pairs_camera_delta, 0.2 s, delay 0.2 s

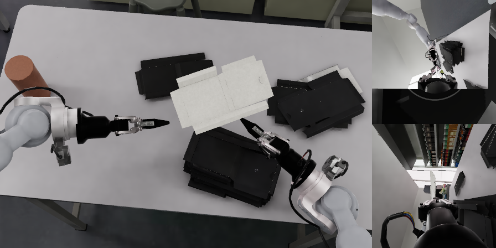R 133 -8 1015, -76 -65 6, -9 20 98, 0. L -51 -2 981, 98 -6 17, -17 4 98, 35. Camera 1117, 0 -36 -93

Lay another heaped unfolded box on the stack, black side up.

R: position x=+2 y=-1 z=-1 rotation rx=+0.1 ry=+0.1 rz=+0.1 | L: position x=+0 y=-3 z=+0
